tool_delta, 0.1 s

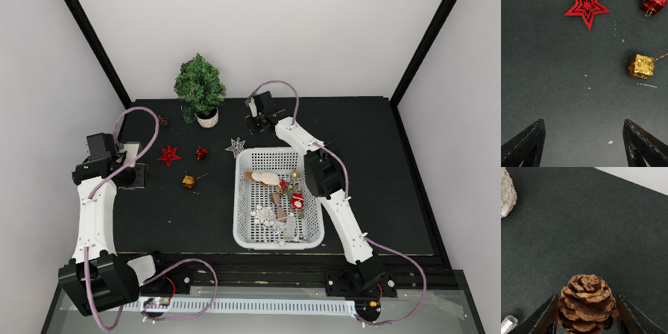R -20 875 775, -34 69 64, 88 0 47, 40. L -367 754 454, 2 87 49, 100 -1 -2, 55. Camera 941, -3 84 54, 100 4 0

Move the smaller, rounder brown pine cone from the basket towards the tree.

R514511522499511499495 L500500500500500500499
